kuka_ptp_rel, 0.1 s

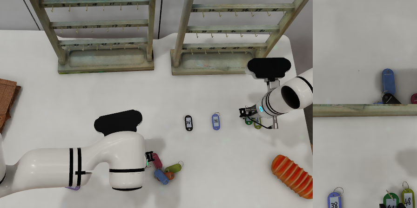R joints 48 82 -136 -58 70 62 26, 424 -307 58, 17 -3 -98, 1 -100 3, 21. L joints -67 -112 150 79 -47 -72 -101, 301 17 66, 20 -2 -98, 18 -98 5, 36. Camera 151 3 866, 36 -5 -93, -2 -100 4

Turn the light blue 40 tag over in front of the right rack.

R: PTP_REL {A1 -0.16, A2 -0.04, A3 -0.06, A4 -0.25, A5 -0.30, A6 -0.30, A7 0.12}
R: GRIP(15.8)
L: PTP_REL {A1 -0.13, A2 0.01, A3 -0.02, A4 -0.28, A5 -0.17, A6 0.06, A7 0.36}
L: GRIP(36.2)
